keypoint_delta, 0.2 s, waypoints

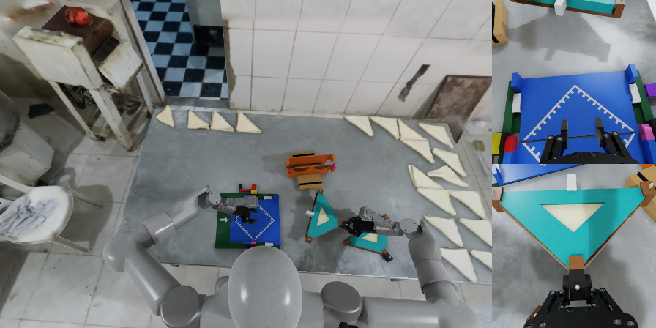R 450 1152 326, -71 66 26, 33 -1 94, 18. L 41 1142 367, 74 67 -3, -4 0 -100, 36. Camera 1227, 0 87 49, 100 0 0

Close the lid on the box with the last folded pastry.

R549488441521504554523504522 L428493501503494494505494502
